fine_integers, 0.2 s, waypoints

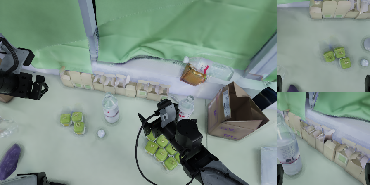R 314 -38 204, 72 65 -24, 68 -74 4, 98. L 271 353 314, 47 0 -88, 0 -100 0, 98. Camera 11 -3 814, 51 3 -86, 15 -99 5
31358,-3782,20386,-20290,-8277,-16155,9820,27134,35288,31430,-30440,45,-7649,9820

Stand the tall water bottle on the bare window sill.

31322,2414,16307,-18979,-8466,-16077,9820,27135,35288,31432,-30440,45,-7650,9820
